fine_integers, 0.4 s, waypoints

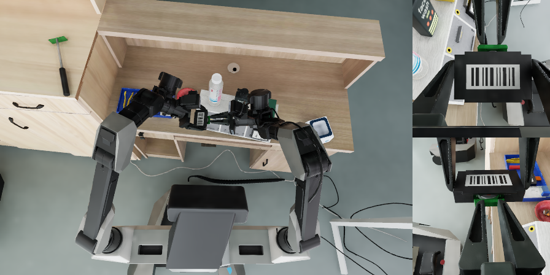R 395 -46 246, 7 97 -24, 100 -7 0, 13. L 397 -6 247, -6 -82 -57, -100 7 1, 76. Camera 54 -10 1018, 33 -1 -94, 0 -100 1
39524,-4572,24588,-14447,-13388,-11322,1285,39675,-558,24682,15745,-16755,8184,7562

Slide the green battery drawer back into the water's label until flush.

39521,-3260,23981,-14488,-13405,-11246,1234,39714,-572,24871,15727,-16737,8251,3458
